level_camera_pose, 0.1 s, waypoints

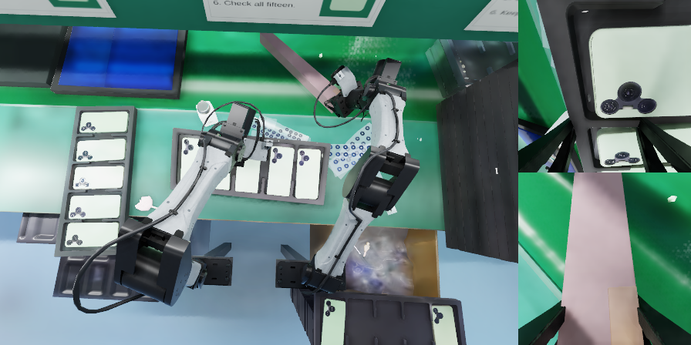R 248 734 403, -42 79 45, 74 0 68, 48. L -70 694 228, -4 94 34, -11 34 -94, 66. Camera 780, 0 98 20, 100 0 0
R562684351458579545574500568048 L483674307496594534489534406066

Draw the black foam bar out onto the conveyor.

R562693356459579545576503565005 L484684308497599512488511401025
